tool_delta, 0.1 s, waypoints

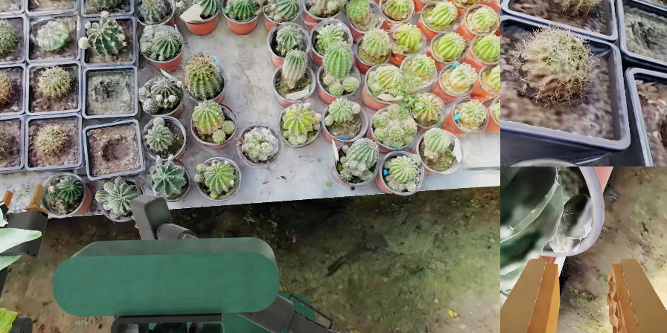R -259 947 58, -59 78 19, 26 42 -87, 12. L -483 860 111, -1 38 92, 95 -28 12, 72. Camera 1101, 0 98 19, 100 0 0

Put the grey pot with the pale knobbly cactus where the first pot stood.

R588508423511517504499 L500500500
